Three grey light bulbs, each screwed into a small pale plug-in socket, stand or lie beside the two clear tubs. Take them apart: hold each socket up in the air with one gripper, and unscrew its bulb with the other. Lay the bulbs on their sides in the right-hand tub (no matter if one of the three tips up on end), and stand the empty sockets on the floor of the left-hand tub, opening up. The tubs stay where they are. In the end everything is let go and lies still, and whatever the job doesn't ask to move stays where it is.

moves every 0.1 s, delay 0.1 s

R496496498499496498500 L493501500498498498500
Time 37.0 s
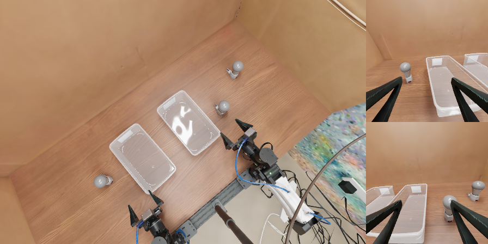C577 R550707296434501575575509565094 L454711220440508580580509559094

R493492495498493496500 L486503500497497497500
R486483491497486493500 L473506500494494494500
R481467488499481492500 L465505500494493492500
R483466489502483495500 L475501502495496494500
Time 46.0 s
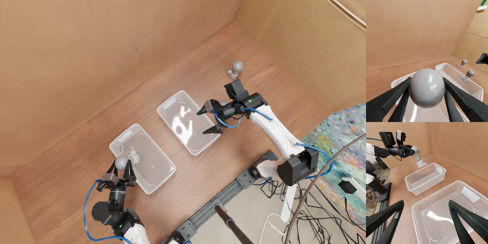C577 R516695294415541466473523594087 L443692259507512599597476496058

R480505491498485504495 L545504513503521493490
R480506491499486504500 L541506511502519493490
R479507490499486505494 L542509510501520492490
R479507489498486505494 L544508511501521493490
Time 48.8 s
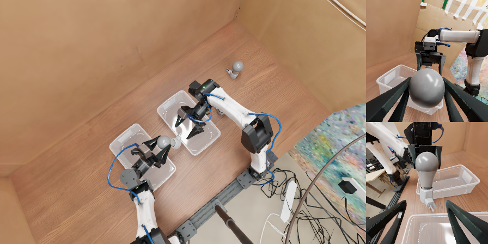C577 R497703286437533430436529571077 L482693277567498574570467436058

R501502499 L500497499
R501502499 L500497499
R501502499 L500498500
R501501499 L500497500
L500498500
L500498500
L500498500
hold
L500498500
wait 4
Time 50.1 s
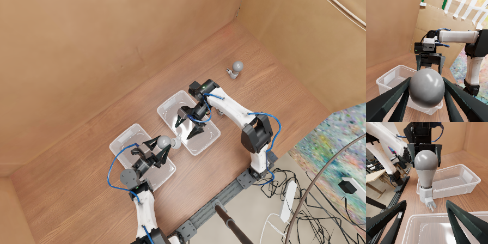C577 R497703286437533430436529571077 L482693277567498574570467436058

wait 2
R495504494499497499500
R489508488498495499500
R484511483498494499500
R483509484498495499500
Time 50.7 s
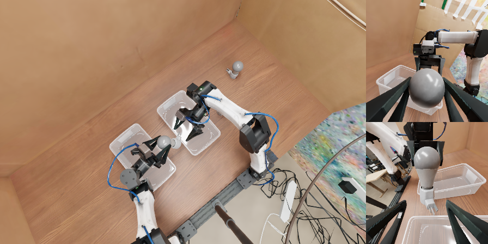C577 R495706282441532426433532567077 L482693277567498574570467436058

R485505487498497499500
R488504490497498499500
R491503494497499498500
R493503495
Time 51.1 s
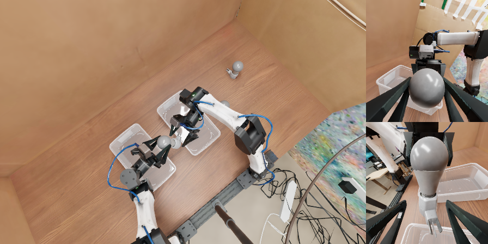C577 R491708277445532423430533564077 L482692277567498574570467436058

R493502496
R493501495
R495500493497502498500
R495498493497502499500
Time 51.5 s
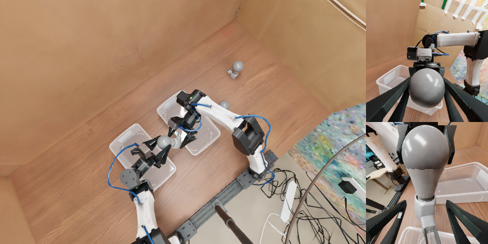C577 R489711276445533423430531564077 L482692277567498574570467436058

R497494493497502499500
R498489495
R499486497
R500484498
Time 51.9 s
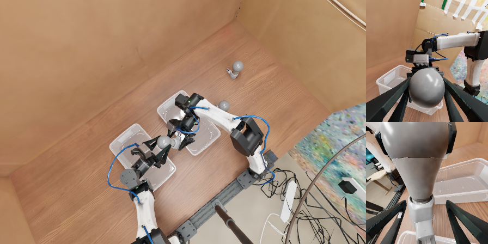C577 R488714274445532423431536564077 L482692277567498574570468436058

R500484499
R500484499
R500484499
R500486499
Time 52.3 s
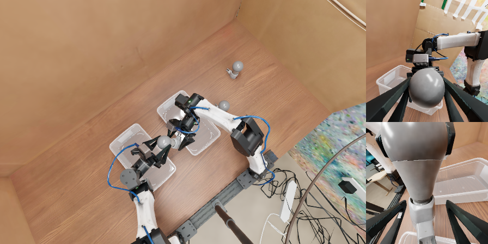C577 R488712274445532423432535564077 L482692277567498574570468436058

R500491499
R500497500
hold
hold
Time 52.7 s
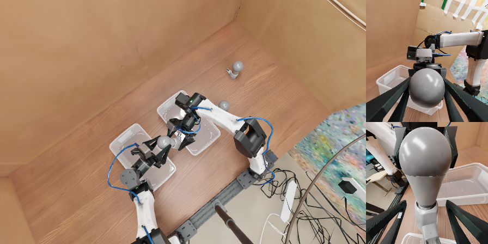C577 R488710274444531424431534564077 L482692277567498574570468436058

hold
R500501500500500499460
R500501500500500499460
R500501500500499500460
R500501500500499500461
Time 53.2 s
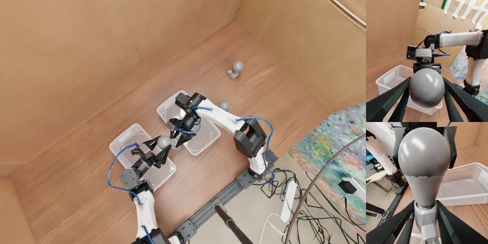C577 R488710274444531424431534564039 L482692277567498574569468436058

R499501501501500500462
R499501501501500500462
hold
L499500500498496499490
R499502501502502500490 L499500500496493499490
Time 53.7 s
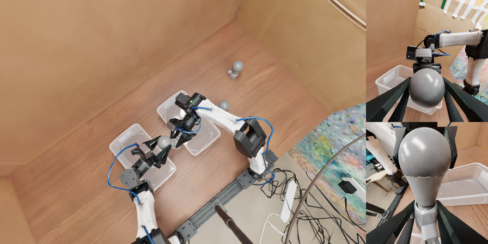C577 R488710274444531423431534564038 L482692277567498574570467436058

R499502501503504500490 L498500501493486499490
R502502499503506499490 L500501500491481498490
R503502498503506498490 L500501499490478498490
R503504499503506497490 L499503499488477496490
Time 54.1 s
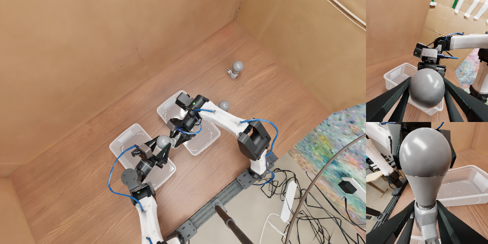C577 R487708274438532428434528570038 L481691277550507586581462456058

R503506499503507496490 L498505500487476496490
R503507499503507496490 L498506500487476495490
R504507500503508495490 L498506500487476495490
R503508500503508495490 L497507499487476494490
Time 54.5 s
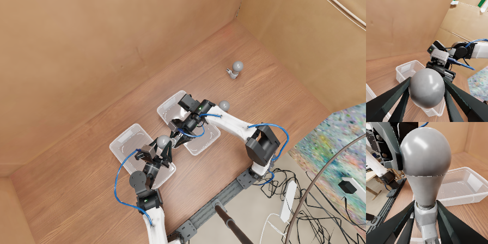C577 R487708274434532433437525574038 L481691278530517594589458479058

R503510500503509494490 L496506499487475493490
R503510501504509494490 L494503500488475493490
R503509503504510494490 L494498502489475494490
R502508504504511495490 L493494502490474495490
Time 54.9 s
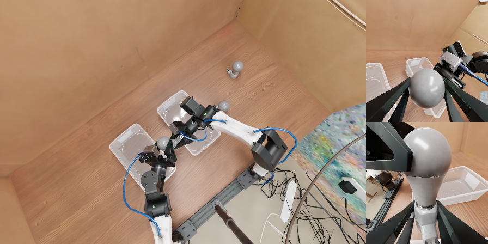C577 R487709273430534438442524578038 L481692277507531595589455509058

R502509503504511495490 L492492502491473496490
R502511503504511494490 L491490501492473496490
R502512503504511493490 L490489501494475496490
R501513504503510493490 L490490503495476496490
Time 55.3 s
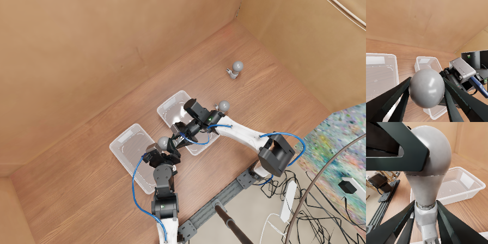C577 R487707272425535443447521582038 L480691275485544588583457536058

R502516506503509493490 L491493505498482497490
R502518507502508493490 L492496506501488497490
R503518505501506493490 L495497506502493497490
R503517505500506493490 L496496506502495498490
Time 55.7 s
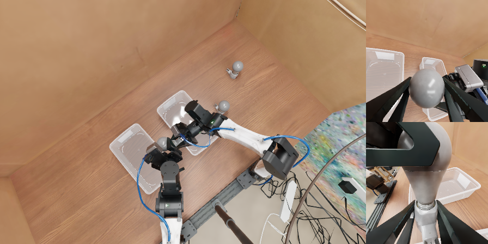C577 R487707273424536447450519585038 L479690275475547584578458546058

R503516505500505493490 L496496507502495498490
R502514505500505494490 L496495507503496498490
R502511504500503496490 L497494506503497498490
R502508502499502497490 L498492504503498499490
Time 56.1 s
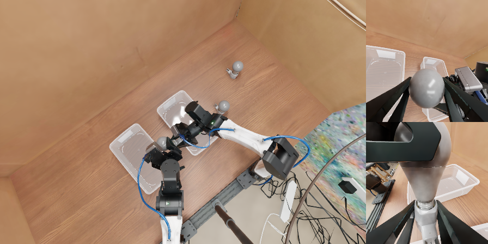C577 R487710273423539450454520586038 L479692276474549583576458549058

R502506501 L498490503504498500490
R501505500 L498489502504499500490
R501505500 L498489502503499500490
R501505500 L498490502503499500490
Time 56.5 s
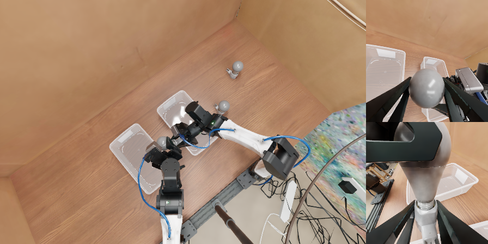C577 R487710274423540450454520587038 L478692276473549583576457549058

R502506500 L499490502503499500490
R502507499 L499492501
R502508499499500499490 L498492501
R501508499 L497493501501500499490
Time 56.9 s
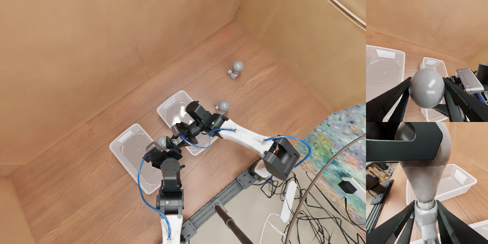C577 R487709275422540452455518588038 L478690277472547584575457550058

R502510498499499500490 L496493502500501497490
R501506496500497502490 L498500501497503495490
R497493498502495507490 L499531494488505495490
R495486499503494510490 L500546493484506495490
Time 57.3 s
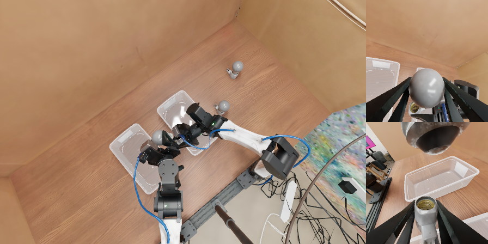C577 R489715274423544453459523588038 L476676279471537588573449546058

R495486498503494510490 L504547494484507496490
R495486498502494509490 L505546494485506498490
R496486497501495508490 L506548495485506498490
R496486497501495508490 L506549494485506498490
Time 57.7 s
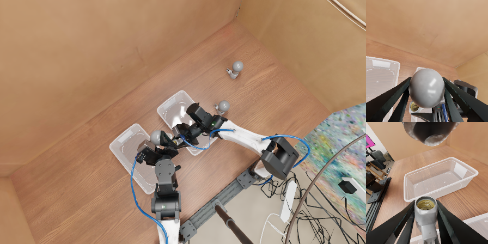C577 R489715275423543453458521588038 L475676279472538588573448545058

R497486497501495507490 L506549494485505499490
R498489497500496506490 L505549494485505499490
R497490499501497504490 L504546494486504499490
R497493500501498503490 L503540496488503500490
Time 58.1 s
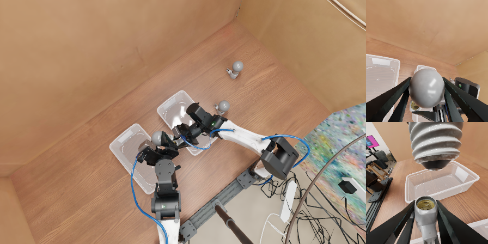C577 R488713273423539450453518586038 L476682278476545586573450547058

R498494501 L502528497491503500490
R498496502 L501514498496502501490
R498497502 L500505499
L499501499
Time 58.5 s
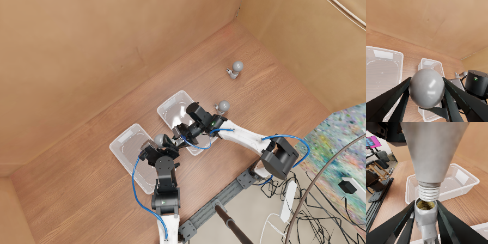C577 R488712274422538450452516586038 L477688278478550583574453548058

L499497500
L499497500
L499497500
L499498500
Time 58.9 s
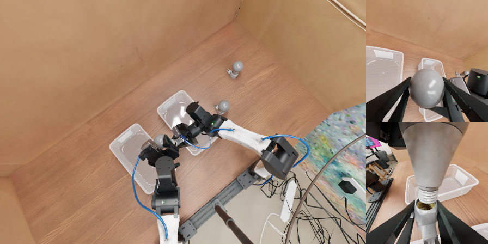C577 R488711274423538450452516586038 L477688278477550584574453548058

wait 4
R502504500 L496498497500498500490
R504508501 L491498495500497500490
R504511502501504499490 L483496490500495499490
R504514502503508498490 L476495486500493499490
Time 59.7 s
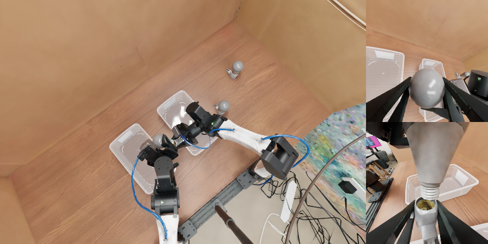C577 R487711274422537450452514586038 L474688277475550583573453550058

R501514505503516495490 L472492482501492499490
R497507508504522494490 L471491481501491500490
R490497510505527495490 L470492481501491500490
R485495509504529496490 L470494482500491500490
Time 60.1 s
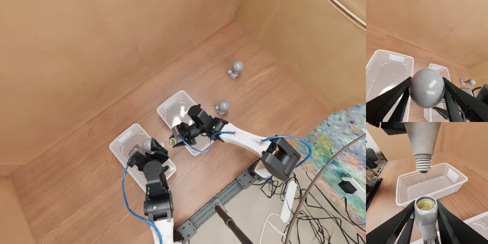C577 R484713277415541466466507594038 L463686272466549580567453557058

R483499509502531496490 L470495481500491499490
R482502509500533495490 L470495481500491499490
R481503505500534497490 L470494481501491500490
R480501503501535499490 L471494482501491500490
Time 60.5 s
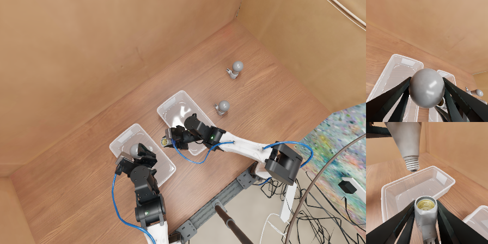C577 R475711277410543490490503599038 L451686266457550575560453565058

R480504500501536500490 L471496482500491500490
R480509500501537501490 L471496482500491499490
R476514502501538501490 L471496482500491499490
R473514505501538502490 L471495483501491500490
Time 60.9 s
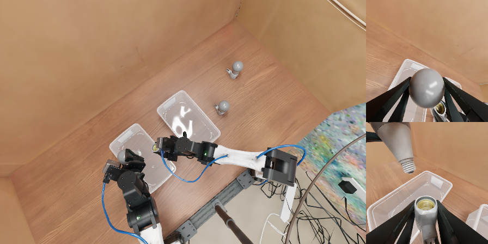C577 R466713270411542515516500599038 L439686260449551569551453572058

R469509511501538505490 L471494485501492500490
R467505514502537507490 L472494486501492500490
R478502516501530506490 L480494492501494500490
R481506517502528505490 L481494494501495500490
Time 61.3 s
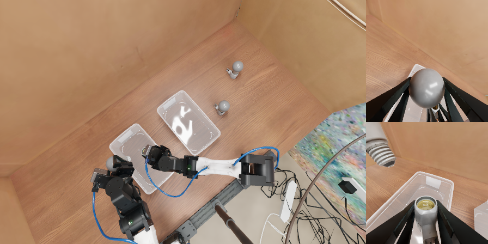C577 R453719269418541540543499590038 L430686254442551564543453577058

R479508518502528505490 L478495494501494500490
R479511515502525504490 L478494494501494501490
R482520516502524503490 L478493494502494501490
R483521521503525504490 L477492494502494502490
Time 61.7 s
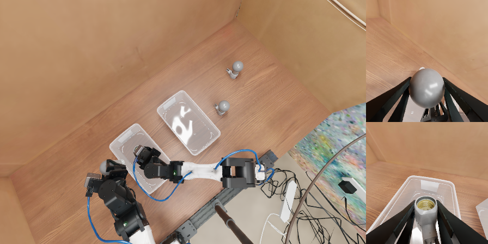C577 R444724272427539557561498579038 L424688250438552559538453580058

R483521522503524504490 L477493493502494501490
R488525524504524503490 L479496494501494501490
R490526525504523504490 L481496495501494502490
R493525525505522504490 L483496496501495502490
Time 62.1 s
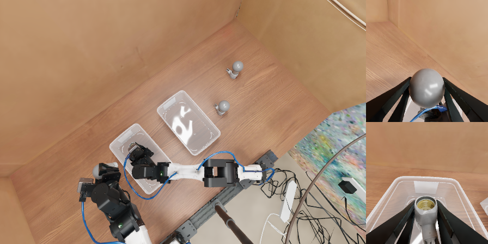C577 R436734278439536571575496566038 L418688247434551555533453582058

R500515520504517503490 L488497498501496501490
R504512519504515503490 L491498499500497501490
R503509518503513503490 L494498501
R502511517503512503490 L495498500
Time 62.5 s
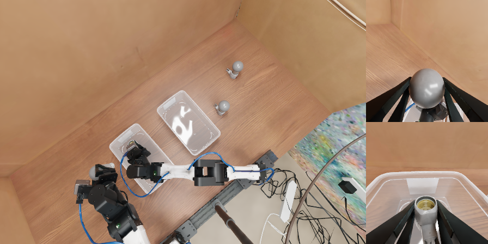C577 R434740281447534577581496558038 L416688246433550555531453582058

R505515517503512502490 L495498500
R506513518503511501490 L495498500
R507507516503510501490 L495498500
R507504514502508502490 L495498501
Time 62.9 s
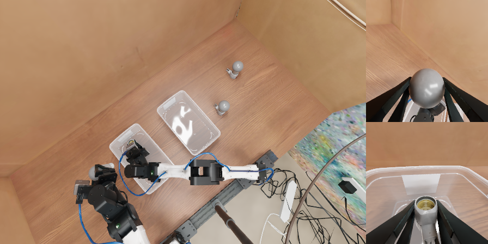C577 R433746283451534580584495554038 L415688246433550554531453582058

R507504512502507502490 L496498501
R507506511502507502490 L497496501
R507509511502507502490 L498493501
R507509511502507502490 L498493501
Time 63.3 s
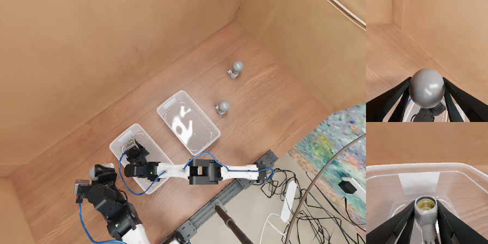C577 R433748284452534581585494553038 L414689246432551553530453583058

R507505511502506502490 L499495501
R507501510502506502490
R507501510502506502490
R507501510502506502490
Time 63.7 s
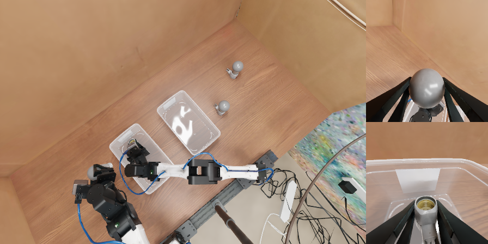C577 R433749284452533581585495552038 L414688246431550553530453583058

R507501510502506502490
R507501510502506502490
R506501508502505501490
R505501506501503501490
R503501503
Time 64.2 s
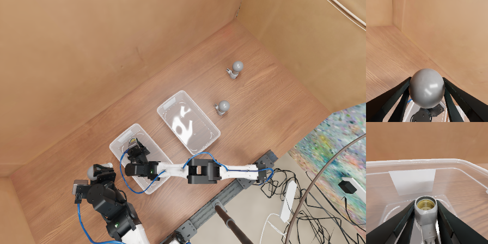C577 R434749286455531584587496548038 L414688246431550553530453583058

R501501501
R501502499
R501502499
R501502499
R501502499
R501502499
R501503499
R501502499
R501502499
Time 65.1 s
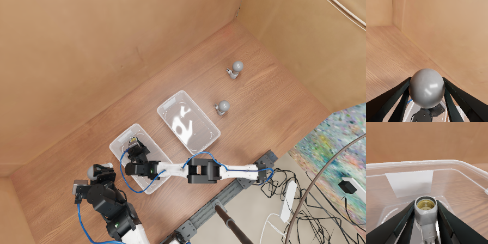C577 R435748287456531584588496548038 L414688246431550553530453583058

hold
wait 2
R500501499500500499525
R500501499500500499525
R500501499500500499521
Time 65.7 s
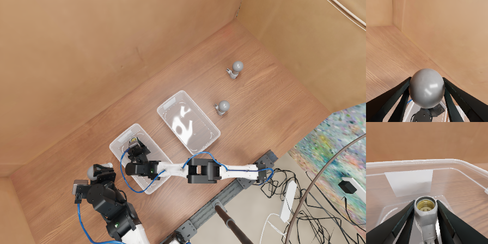C577 R435749287456531584588496548061 L414688246431550553530453583058

hold
hold
hold
hold
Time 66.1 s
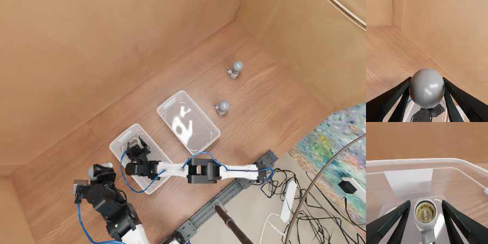C577 R435749287456531584588495548061 L414688246431550553530453583058

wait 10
R499498500
R499498500
R499497500
hold
